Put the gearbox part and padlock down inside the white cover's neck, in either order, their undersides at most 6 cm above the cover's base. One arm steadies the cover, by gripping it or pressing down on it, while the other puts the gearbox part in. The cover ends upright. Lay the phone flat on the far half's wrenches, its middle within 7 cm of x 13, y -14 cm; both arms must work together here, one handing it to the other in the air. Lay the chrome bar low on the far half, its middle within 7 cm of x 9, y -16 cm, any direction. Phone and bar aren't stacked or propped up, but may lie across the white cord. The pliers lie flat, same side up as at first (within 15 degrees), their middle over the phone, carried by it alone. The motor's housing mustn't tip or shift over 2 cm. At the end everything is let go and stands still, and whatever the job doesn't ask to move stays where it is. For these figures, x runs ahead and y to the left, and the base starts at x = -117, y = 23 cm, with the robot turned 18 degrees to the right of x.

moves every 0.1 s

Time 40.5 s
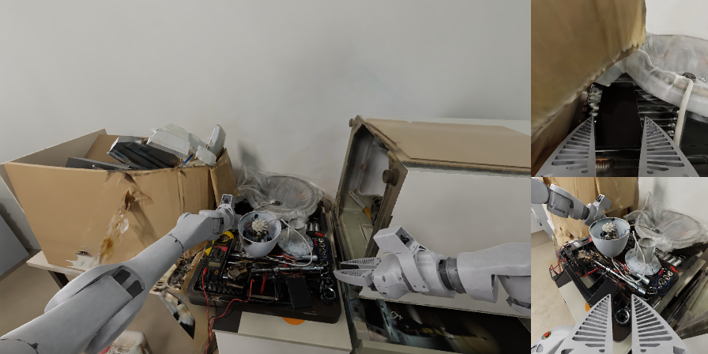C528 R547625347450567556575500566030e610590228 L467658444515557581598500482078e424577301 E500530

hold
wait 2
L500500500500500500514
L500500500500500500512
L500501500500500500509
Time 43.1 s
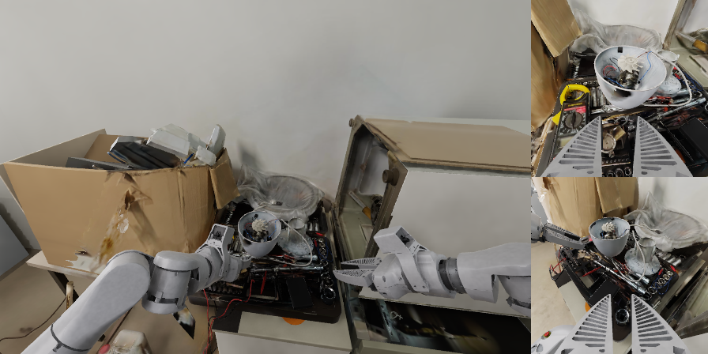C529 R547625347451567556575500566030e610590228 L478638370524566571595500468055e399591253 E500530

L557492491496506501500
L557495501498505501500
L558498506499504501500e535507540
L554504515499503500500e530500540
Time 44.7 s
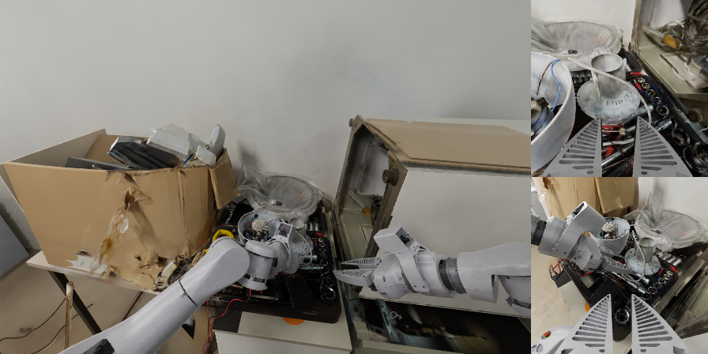C529 R547625347451567556575500566030e610590228 L522650384534566567589500455055e423594282 E500530

L499502499
L499502499
L499502499
L499502499
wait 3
L498503501
L497506503501500499500
L497506504
L497506504502499499500
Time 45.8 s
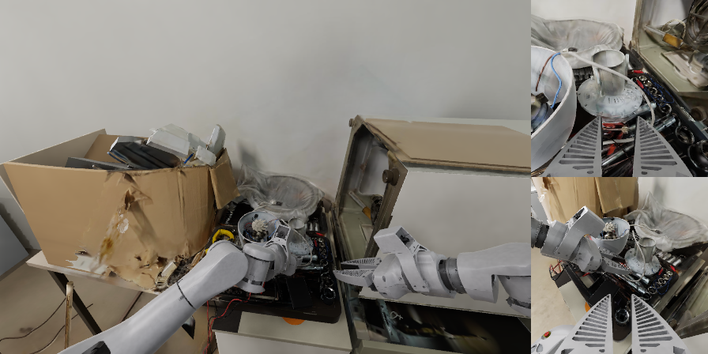C529 R547625347451567556575500566030e610590228 L521652384534566567589500455055e422594282 E500530

L497505504
L498504502
L499503502
L500503501501500499500
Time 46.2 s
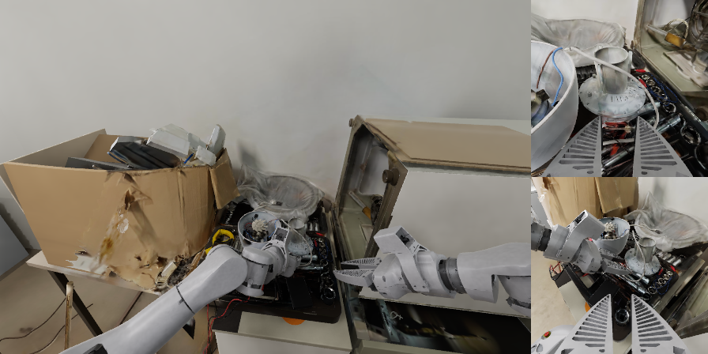C529 R547625347451567556575500566030e610590228 L520654385534565568589500455055e421594281 E500530

L500503502
L500504502
L500502501
L501501501
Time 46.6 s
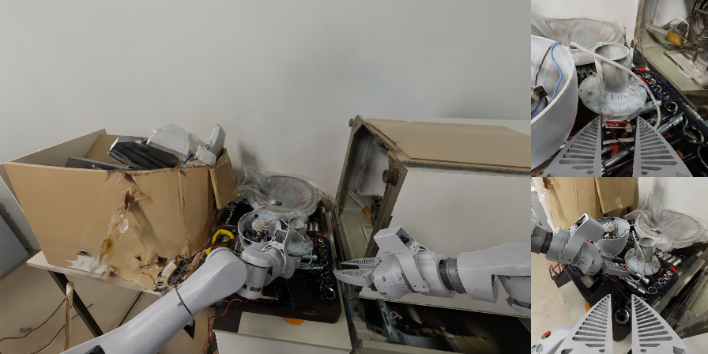C529 R547625347451567556575500566030e610590228 L520656385535564568589500455055e421594281 E500530

L501501501
L501502501
L501501501
L501502501
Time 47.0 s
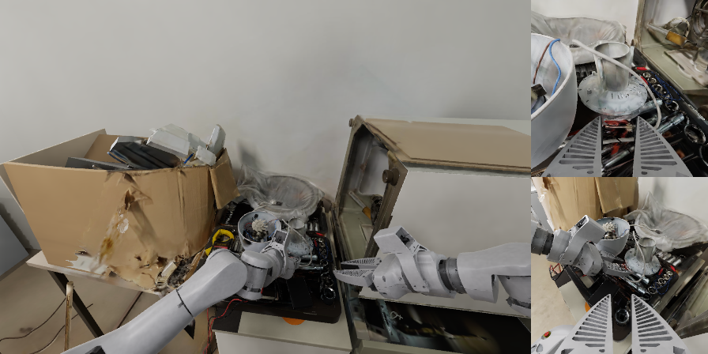C529 R547625347451567556575500566030e610590228 L520657386535564568589500455055e421594281 E500530

L501502501
L501502501
L501501501
L501502501
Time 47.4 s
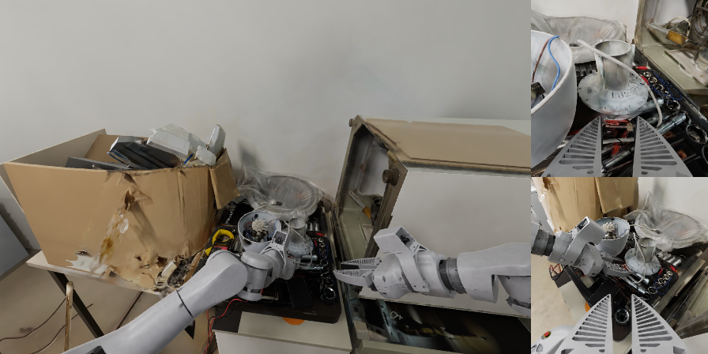C529 R547625347451567556575500566030e610590228 L520658386535564568589500455055e421594281 E500530

L502502501
L502502500
L502502500
L502501500
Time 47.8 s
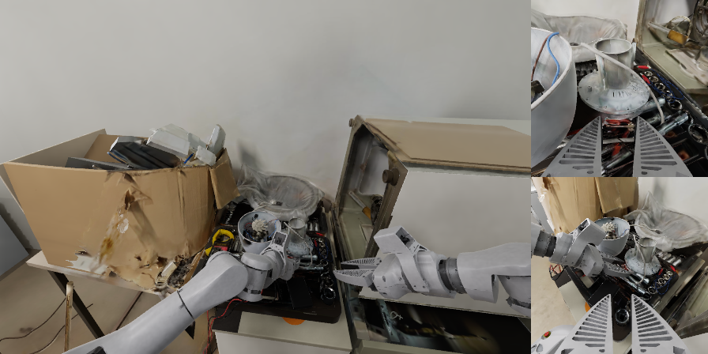C529 R547625347451567556575500566030e610590228 L520659386534564569589500455055e421594281 E500530

L502501499
L502500499
L502500499
L502500499
L502500499
L502500499
L502500499
L502500499
L502500499500500500460
L502500499500500500460
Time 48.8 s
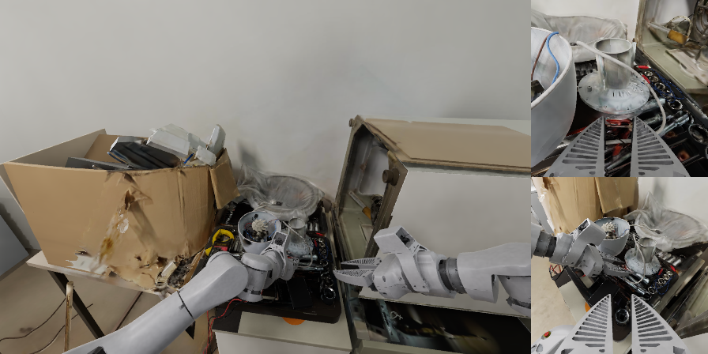C529 R547625347451567556575500566030e610590228 L520659386534564569589500455044e421594281 E500530

L502500499500501499460
L502500500500501499460
L501500500500500500460
hold
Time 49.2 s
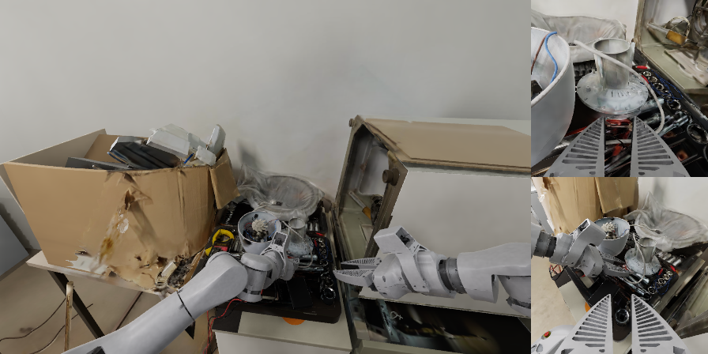C529 R547625347451567556575500566030e610590228 L520659386535564568589499455044e421594281 E500530

hold
hold
hold
L499497497503500499490
L498494495505500497490
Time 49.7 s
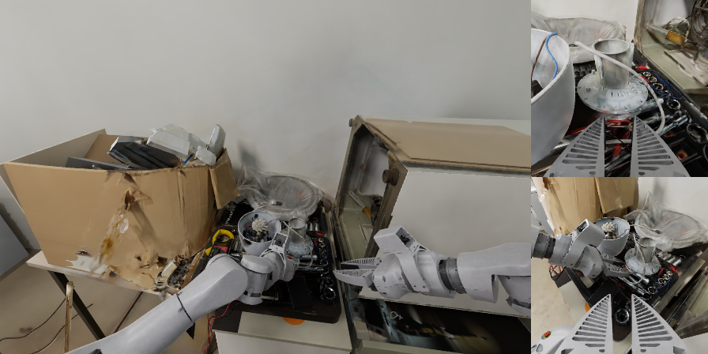C529 R547625347451567556575500566030e610590228 L520658386535562570589500455044e420595280 E500530

L499490496507500496490
L500489498508500495490
L500492499506500496490
L500495500503500498490
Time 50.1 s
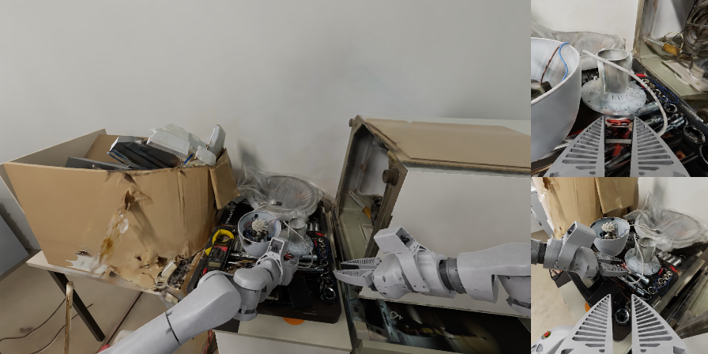C529 R547625347451567556575500566030e610590228 L519656385538555575589500455044e417596275 E500530

L503496504
L504496507
L503496506
L503494507
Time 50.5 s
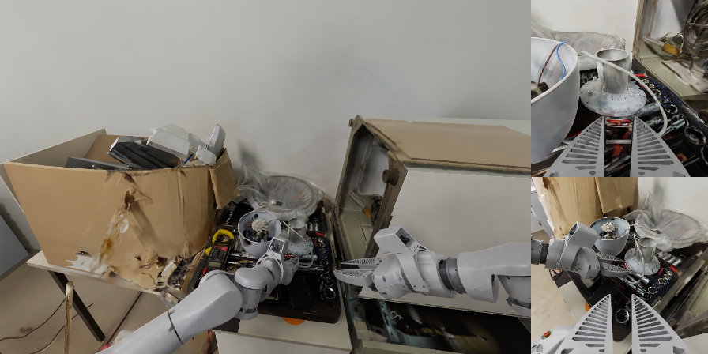C529 R547625347451567556575500566030e610590228 L520656386538555575589500455044e418595276 E500530

L503494508
L504494509
L503495509
L503495508
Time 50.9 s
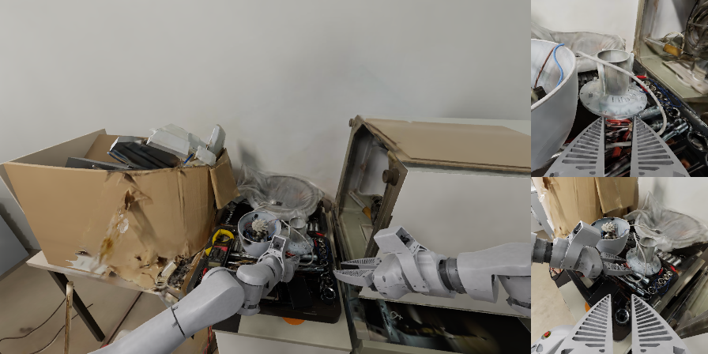C529 R547625347451567556575500566030e610590228 L521656388538555575589500455044e419595277 E500530

L503494507
L503494507
L503495506
L503494506
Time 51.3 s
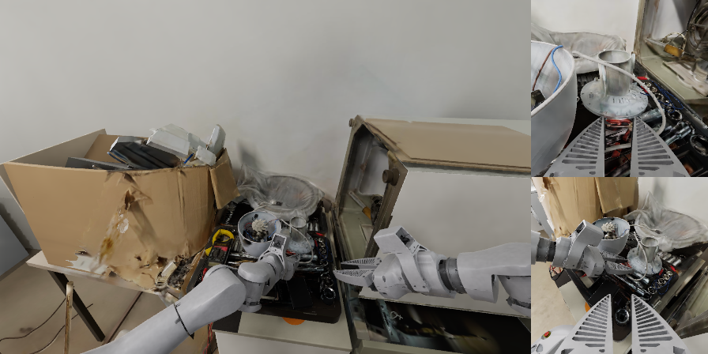C529 R547625347451567556575500566030e610590228 L521656389538555575589500455044e420595278 E500530

L503492507
L502489504
L500487500502500498490
L500489500
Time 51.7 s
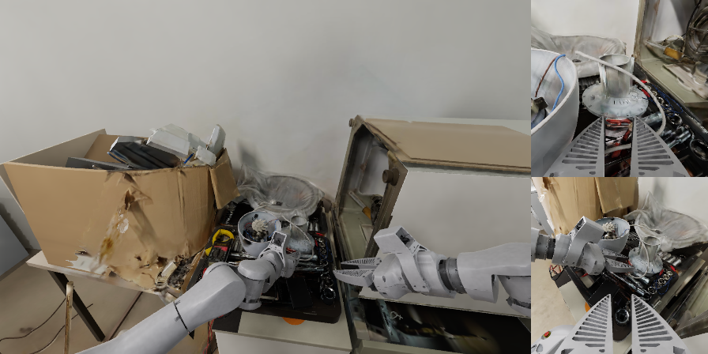C529 R547625347451567556575500566030e610590228 L521654390538554575589500455044e419595279 E500530

L501494500
L502494501
L502494502
L502494502
L502494502
L502494502
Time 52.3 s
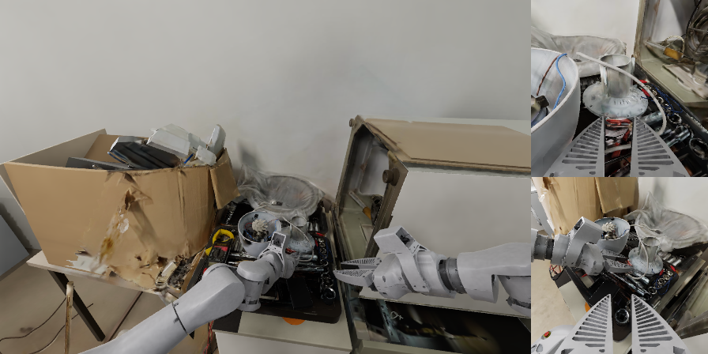C529 R547625347451567556575500566030e610590228 L521654390538554575589500455044e419595278 E500530

L502494502
L502495501
L501497501
L501498501
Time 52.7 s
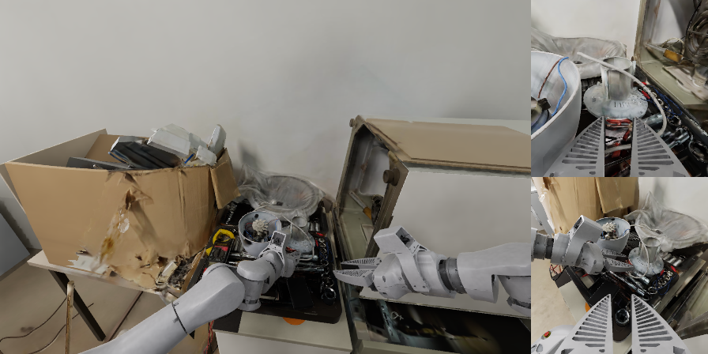C529 R547625347451567556575500566030e610590228 L521653390539553576589499455044e419595278 E500530

L501498501
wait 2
L500500501
L500502501
L500504500
L500504500
